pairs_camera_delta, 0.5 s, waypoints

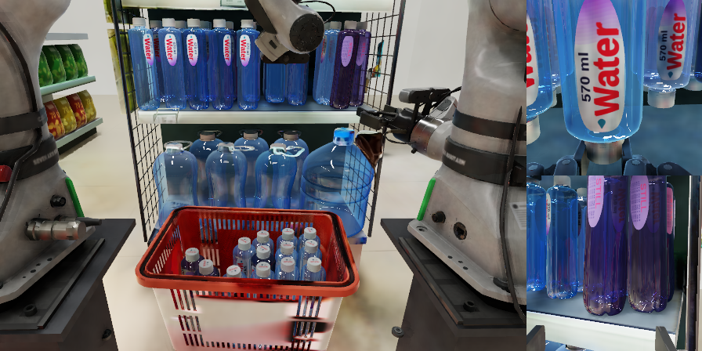R 286 -175 874, -41 -45 79, 91 -15 39, 89. L 38 -442 919, -13 -50 86, -99 4 -13, 30. Camera 735, 1 -92 -39

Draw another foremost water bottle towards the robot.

R: position x=+0 y=+0 z=+0 rotation rx=-0.1 ry=+0.0 rz=-0.1 grip=-1 | L: position x=-6 y=+16 z=-37 rotation rx=+0.1 ry=+0.1 rz=+0.0 grip=-30
